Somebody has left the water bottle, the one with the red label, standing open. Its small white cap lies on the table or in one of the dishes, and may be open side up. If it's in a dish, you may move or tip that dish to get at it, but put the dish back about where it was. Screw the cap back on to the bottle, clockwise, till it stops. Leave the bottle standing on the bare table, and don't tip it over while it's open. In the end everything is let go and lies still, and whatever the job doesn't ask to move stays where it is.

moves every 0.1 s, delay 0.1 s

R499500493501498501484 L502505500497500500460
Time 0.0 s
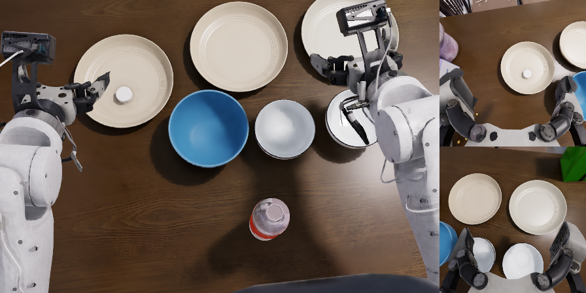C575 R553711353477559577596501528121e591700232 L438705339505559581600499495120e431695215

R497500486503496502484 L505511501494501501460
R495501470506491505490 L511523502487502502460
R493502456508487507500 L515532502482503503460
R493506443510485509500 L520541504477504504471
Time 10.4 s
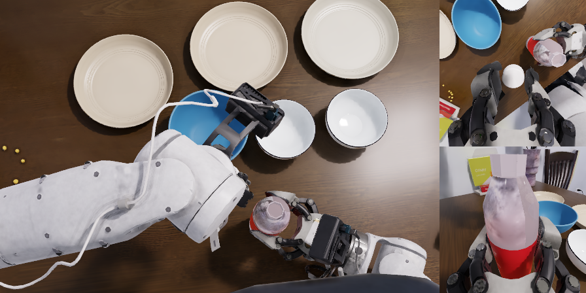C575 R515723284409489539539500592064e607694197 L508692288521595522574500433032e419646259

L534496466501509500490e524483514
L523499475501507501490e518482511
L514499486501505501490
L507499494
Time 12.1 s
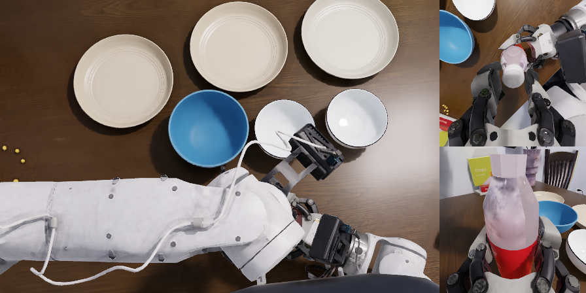C575 R515723284409489539539500592064e607694197 L521701282522595521567500426032e428639265

L500507500e500491502
L500505501
L500505500
L500507500
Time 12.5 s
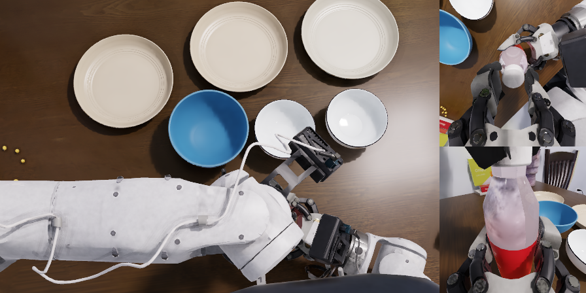C575 R515723284409489539539500592063e607694197 L522703281523595521567500426032e428638265

L500506500501503500490
L499505500501506500490
L499505500500513501490e496492500
L498505499500519501490e495490500
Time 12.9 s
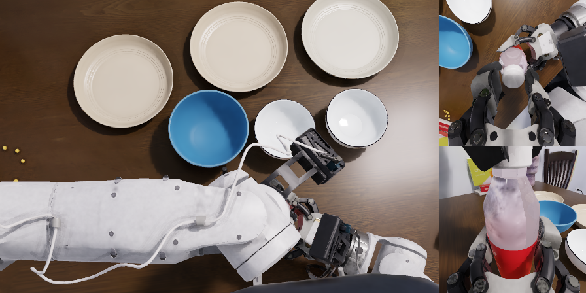C575 R515723284409489539540500592063e607694197 L522703282526595519559501419032e427637265

L497505499499526501490
L497505498499531502490
L497505499499537502490
L497505499500542501490
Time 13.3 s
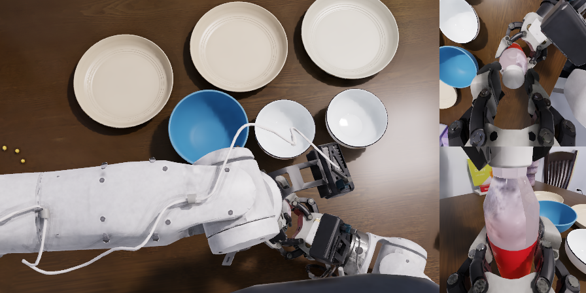C575 R515723284409489539540500592063e607694197 L522703281531595506515501401032e426634265

L497505499500543501490
L497505499500543502490
L497505500500543502490e518505505
L497505500499543502490e522499506
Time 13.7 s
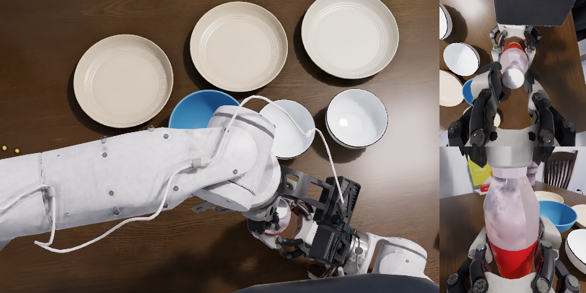C575 R515723284409489539539500592063e607694197 L522704280528595486451502413032e430629266

L493504503499541502490
L498505501500523502490
R498499499 L492504501501535503490e568407488
R497499498 L490505502501548504490e574431485
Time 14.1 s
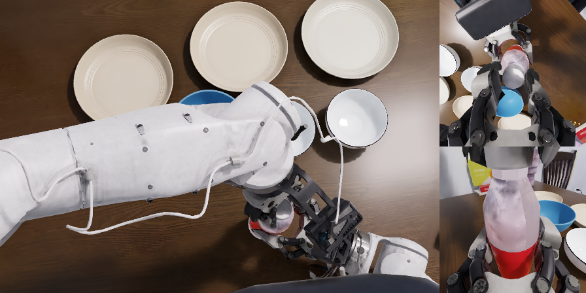C575 R516723285409489540540500592064e607694197 L524704280524595478424504435032e441616267

R496500498 L488505501501560505490e576453485
R496500498 L486505500501570507490e579468484
R496500498 L485506500501577508490e580480483
R495500497 L483505500501583510490e576491484
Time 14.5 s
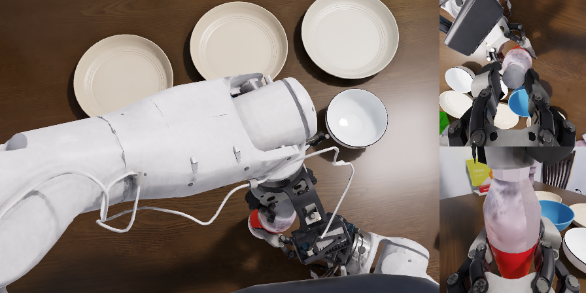C575 R517723285409489541541501591064e608694197 L525704281516595474404509474032e452604265

R494500496 L480502498500586512490e568497484
R498501498 L500500500500500500490
R498501498 L500500500500500500490
R497501498 L494501498501509498490
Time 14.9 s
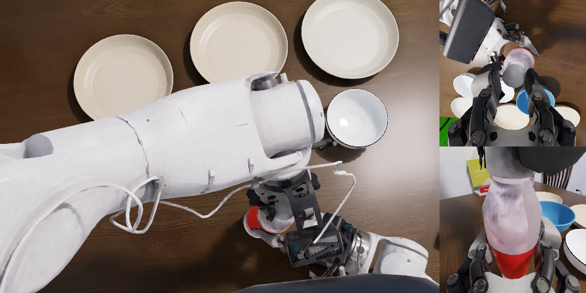C575 R515723284409489539540500592063e607694197 L524704280516595473403510478032e455602265

L497501500501504499490
L498499501e500498499
hold
hold
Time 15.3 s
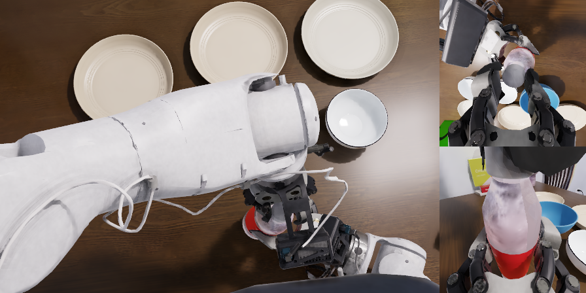C575 R515723284409489539539500592063e607694197 L523704279516595473402511482032e456602265

L493501502499505507490
L487502503497511512490
R502501501 L490503504500525509490
R503500502 L493503505502537504490e534498491
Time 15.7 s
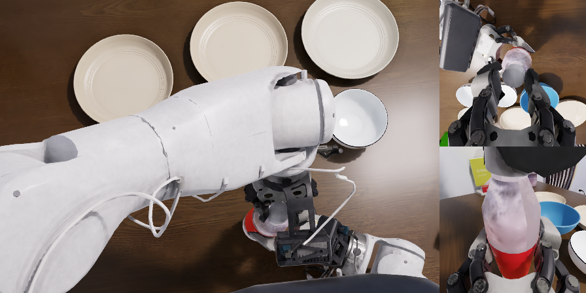C575 R514723283408489538538500592063e607694197 L522704279502595468400503503032e464602263

R504500503 L493502506502541503490
R504500503 L493502504501541502490
R504500503 L493502503501541502490
R504500503 L494501504501541502490e509504498
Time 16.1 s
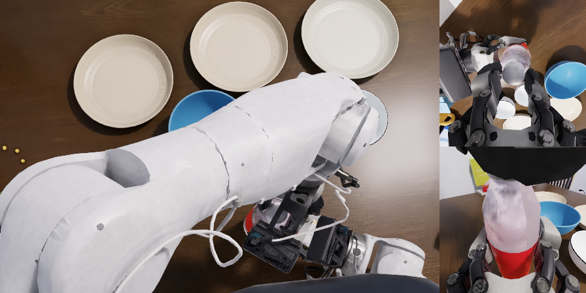C575 R514723283408489538538500592063e607694197 L521705280484595474421503561032e474602261

R504500503 L494500504502541502490e505504500
R504500503 L495501503501541502490
R503500502 L494501503501542502490
R503499502 L494501504502542502490
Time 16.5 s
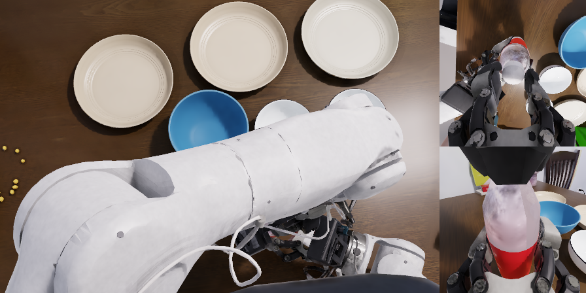C575 R514723283408489538539500592063e607694197 L521705280473596489471503596031e477602260

R503499502 L494501504502531502490e496498501
R503499502 L494500504502521502490e492502504
R503499502 L494501503501510501490
R503499502 L494501503501503502490
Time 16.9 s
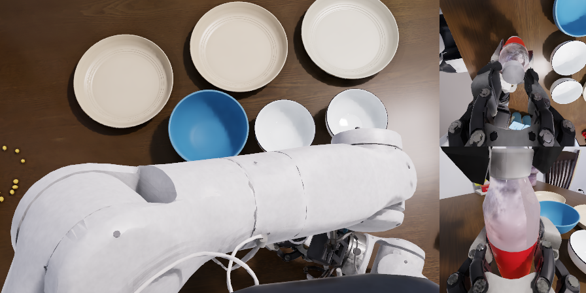C575 R514723283408490539539500592063e607694197 L521704280471596500505501600031e476601259

R503499502 L494501504
R503499502 L494501504
R503499502 L494501504
R503499502 L494501504
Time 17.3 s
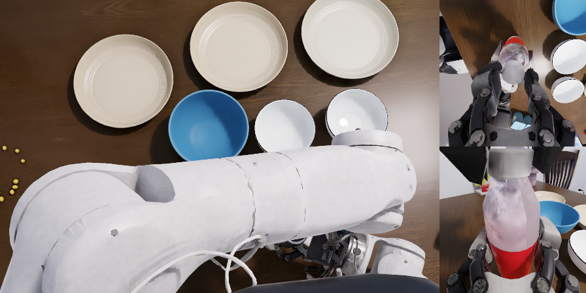C575 R514723283408490539539500592063e607694197 L521704280471596500505501600031e476601259

R503499502 L494501504
R503499502 L494501504
R503499502 L494501504
R503499502 L494501504
R503499502 L494501504
R503499502 L494501504
R503499502 L494501504
R503499502501500500540 L494501504501500502524
R503499502501500500540 L494500504501500502524
R503500502500501500537 L496496502501500501520
R501499501500501500518 L501491499500500499505
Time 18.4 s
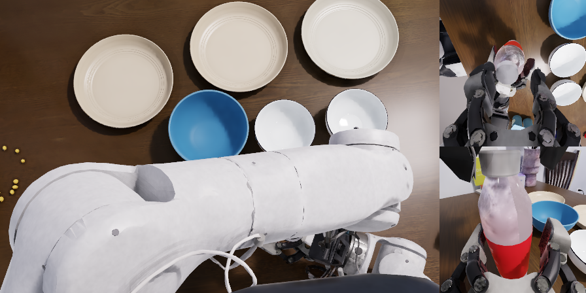C575 R515723284408489539539500592100e608694197 L519704281469595502505500600053e476600259

R508499497500500500505 L501481499e492494501
R514499493 L501474499e491490499
R524500488 L503469499
R530499485 L502466498
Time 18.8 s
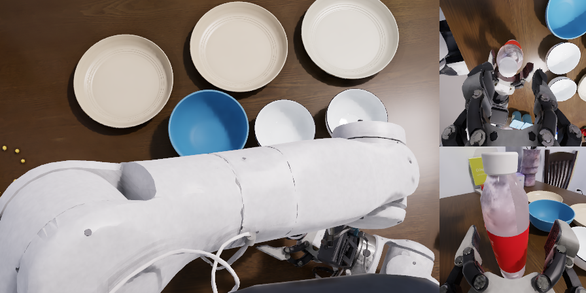C575 R521723282408489539539500592104e612691195 L519695281469595501505500600054e473597259

R534492484 L502473499
R533485483 L502482499
R531477483 L502492498e505490492
R529472484 L502497499e507492492
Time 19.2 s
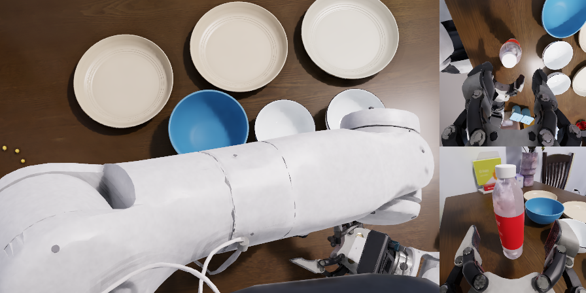C575 R535717276409489539539500592104e620682191 L519687281470595501505501600054e472593257

R520478488
R512486492
R505493496 L501500498
R501497498 L502500498
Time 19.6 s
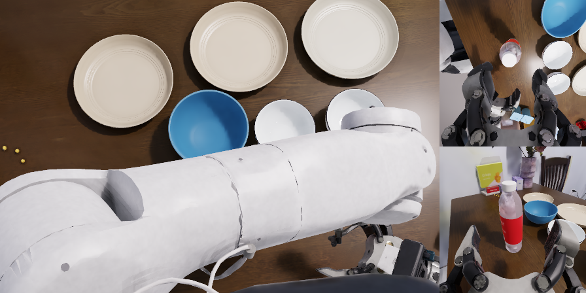C575 R541710273408490539539500592104e626674188 L519687281469595502505500600054e473591255

hold
hold
hold
hold
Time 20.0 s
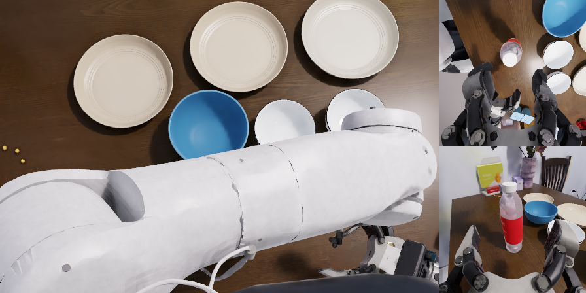C575 R541710273408490539539500592104e626674188 L519687281469595501505500600054e473591255

hold
hold
hold
hold
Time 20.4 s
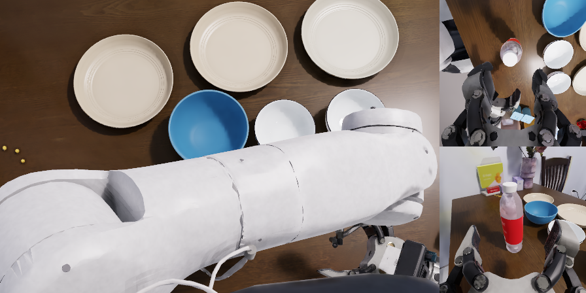C575 R541710273408489539539500592104e626674188 L519687281470595501505500600054e473591255

hold
hold
hold
hold
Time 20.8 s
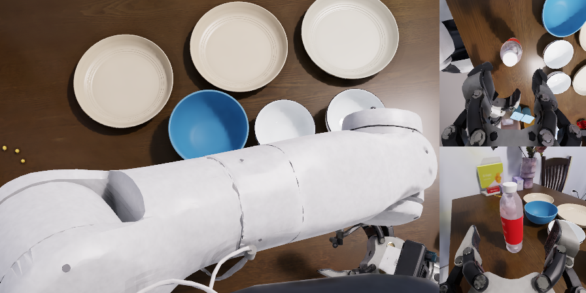C575 R541710273408489539539500592104e626674188 L519687281470595501505500600054e473591255

hold
hold
hold
hold
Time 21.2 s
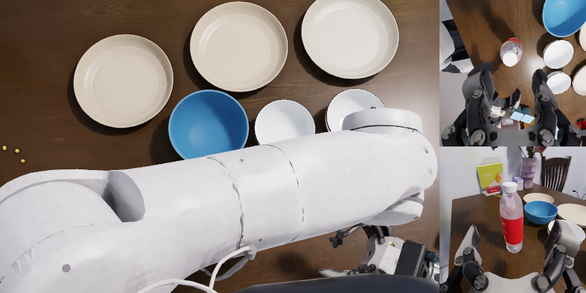C575 R541710273408489539539500592104e626674188 L519687281470595501505500600054e473591255

done
